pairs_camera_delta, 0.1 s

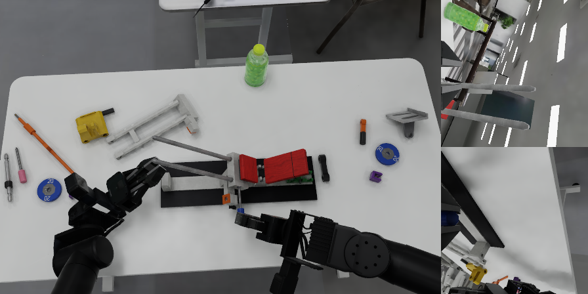R 54 168 1013, -67 -10 74, -71 -23 -67, 16. L -147 47 1009, 79 -60 -12, 40 66 -64, 20. Camera 1107, 0 -37 -93

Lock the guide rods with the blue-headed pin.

R: position x=+0 y=-4 z=+1 rotation rx=+0.1 ry=+0.0 rz=+0.0 grip=-16 | L: position x=+0 y=+0 z=+0 rotation rx=+0.0 ry=-0.1 rz=+0.0 grip=+1
